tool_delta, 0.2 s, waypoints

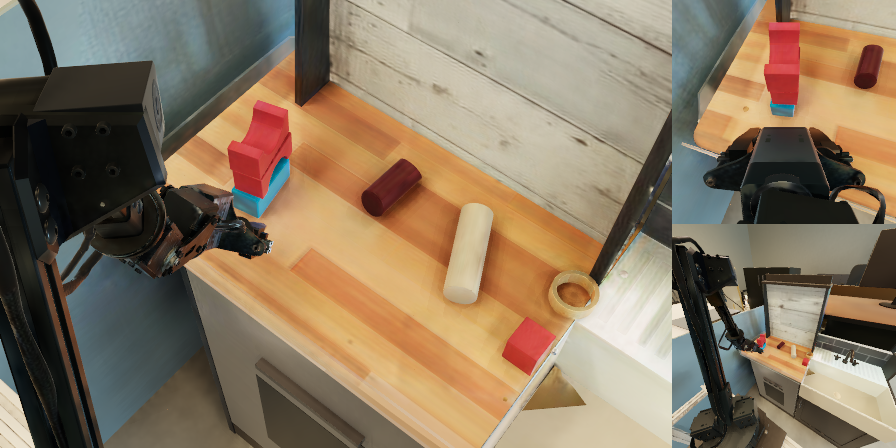R -95 614 406, 20 77 61, 94 4 -35, 47. Camera 657, 0 83 55, 100 0 0

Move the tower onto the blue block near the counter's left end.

R518542488501491509501
